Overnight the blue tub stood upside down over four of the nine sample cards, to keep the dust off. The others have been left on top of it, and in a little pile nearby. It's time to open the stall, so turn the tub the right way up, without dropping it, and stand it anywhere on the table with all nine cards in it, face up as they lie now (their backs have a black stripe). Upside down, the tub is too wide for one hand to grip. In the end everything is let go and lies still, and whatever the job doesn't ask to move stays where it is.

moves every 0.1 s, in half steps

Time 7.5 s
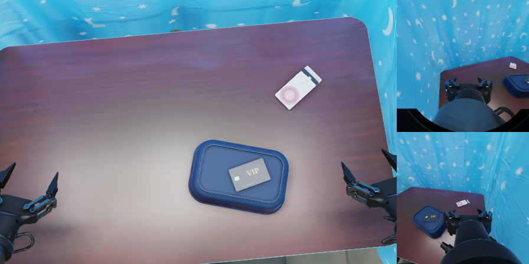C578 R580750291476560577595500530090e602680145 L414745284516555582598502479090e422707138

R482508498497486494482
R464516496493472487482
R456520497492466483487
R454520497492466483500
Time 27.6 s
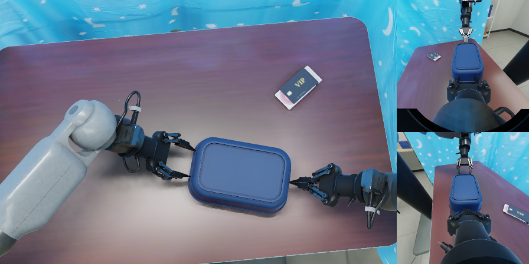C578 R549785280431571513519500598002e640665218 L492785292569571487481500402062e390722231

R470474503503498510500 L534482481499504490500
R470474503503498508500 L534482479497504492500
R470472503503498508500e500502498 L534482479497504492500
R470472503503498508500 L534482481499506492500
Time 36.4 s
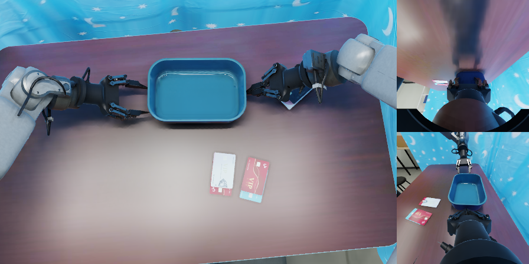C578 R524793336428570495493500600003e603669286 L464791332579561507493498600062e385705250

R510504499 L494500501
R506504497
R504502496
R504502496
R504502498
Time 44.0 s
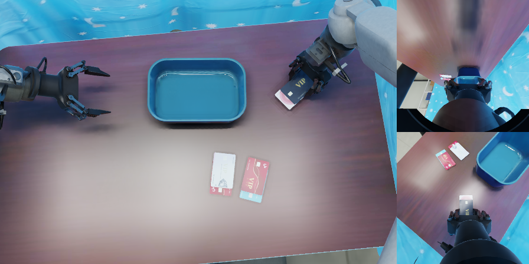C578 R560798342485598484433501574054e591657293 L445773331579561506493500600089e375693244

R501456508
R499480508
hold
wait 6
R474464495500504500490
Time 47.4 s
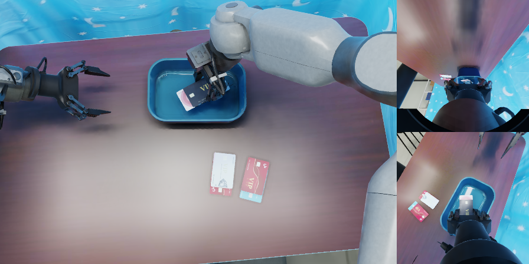C578 R498788336482598490451500587053e568654301 L445773331579561506493500600089e375693244

R486536499
R490538497
R488532497
R490526497
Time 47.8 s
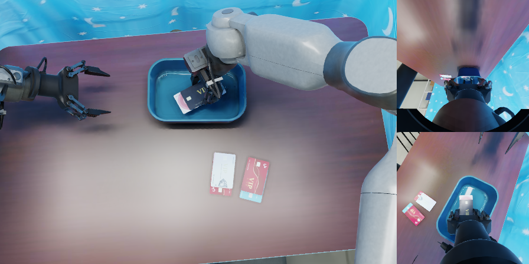C578 R496794336481598489452500588053e567659301 L445773331579561506493500600089e375693244

R492520499e502528500
R494516499e504526498
R492514497
R496514500
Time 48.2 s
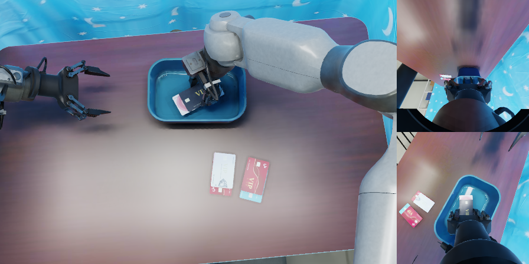C578 R496797336481598489452500588053e567663301 L445773331579561506493500600089e375693244

R496514500
R494512499
R494508499502500500516
R496506500502500500516e508518499
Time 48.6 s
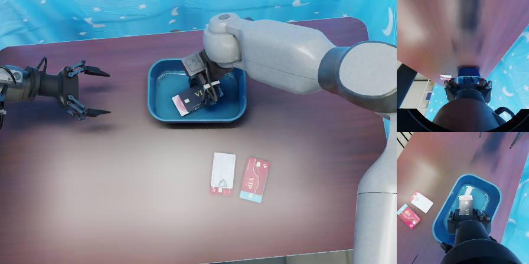C578 R495798336482598490452500588060e566664301 L445773331579561506493500600089e375693244

R496504498500500500513e508516497
R496504496
hold
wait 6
R507458491
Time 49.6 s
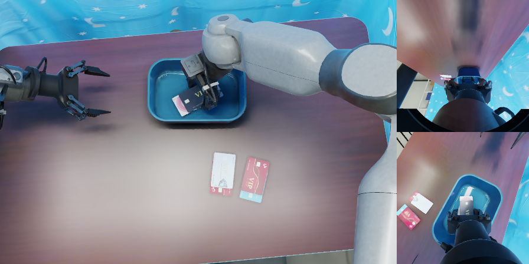C578 R495798335482598490452500588068e568665301 L445773331579561506493500600089e375693244

R514416481
R519392474504486498500
R526396466506474497500
R535428453506470497500
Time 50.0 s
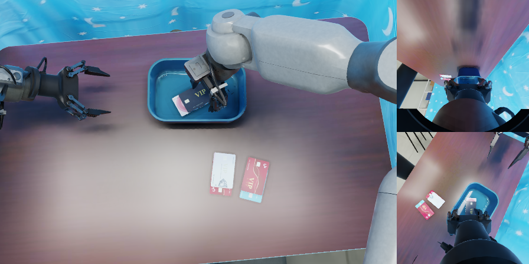C578 R499780329484598490442499582068e575651299 L445773331579561506493500600089e375693244

R542456448506474497500
R542472444504478496500
R540482442504478496500
R542492442504476496500
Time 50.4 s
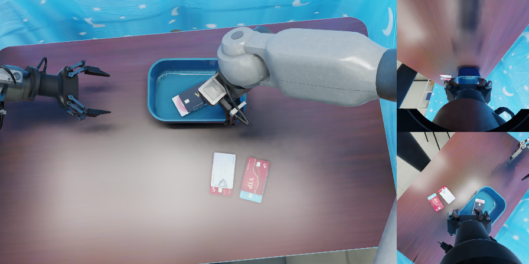C578 R507776318488599492429497570068e582643295 L445773331579561506493500600089e375693244

R543498438502476496500
R540506440504478496500
R541512438504476496500
R543514436503476494500
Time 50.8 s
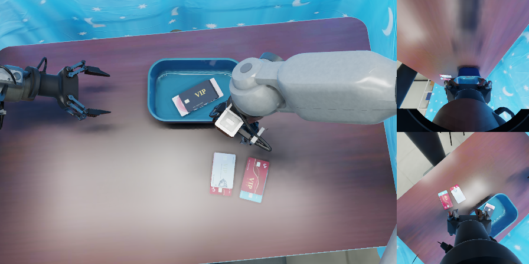C578 R515777307492600494418497557068e587640293 L445773331579561506493500600089e375693244

R540520440503478494500e521502490
R538528442504476496500e519508494
R537534439502478496500
R539538440500478496500
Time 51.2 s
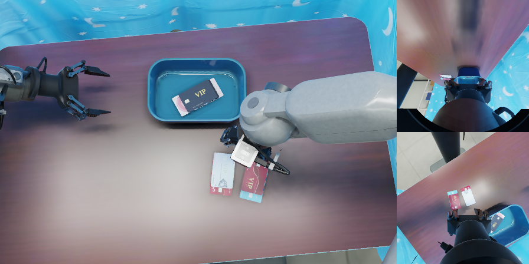C578 R522783297496600497410498543068e589641292 L445773331579561506493500600089e375693244

R536540443502478496500
R534540445502480496500
R522526460500486496500
R515524471498490498500
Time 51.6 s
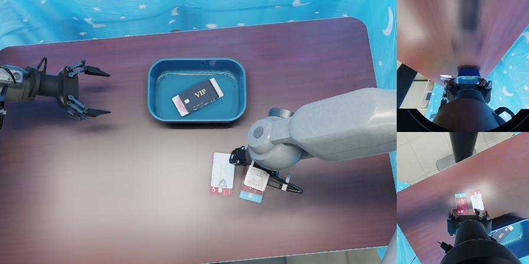C578 R527789289498600499405499532068e589643293 L445773331579561506493500600089e375693244

R512528481500492498500
R514530477500492498500
R510524481500492498500
R508518483
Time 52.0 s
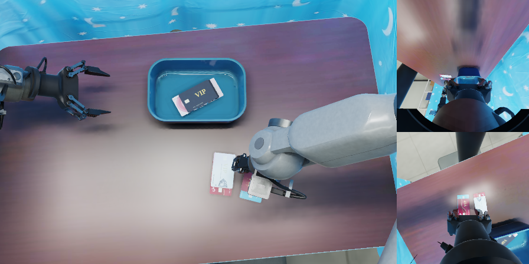C578 R529794286499600499404499527068e587646294 L445773331579561506493500600089e375693244

R505514486500496498500
R505512490
R505510488500496500500
R505510490
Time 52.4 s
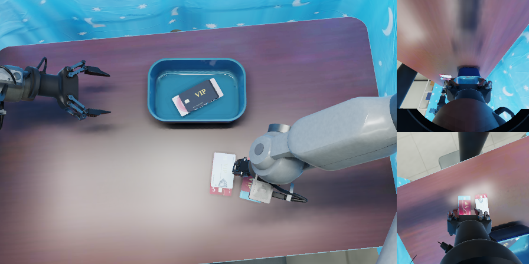C578 R530796285499600500403499525068e586647294 L445773331579561506493500600089e375693244

R507512489498496498500
R505510492
R502506496
R502502496
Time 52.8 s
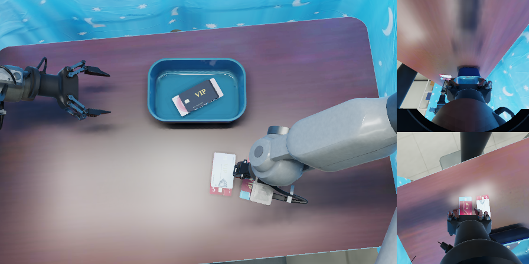C578 R531798284500600500403500524068e586648295 L445773331579561506493500600089e375693244

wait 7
R502504500
R502508500
R502512500
R500510502
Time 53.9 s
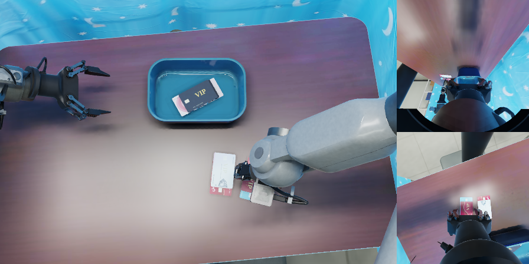C578 R531799283500600499403500523068e585649295 L445773331579561506493500600089e375693244

R500508502
R500508502
R500508502
R500508502
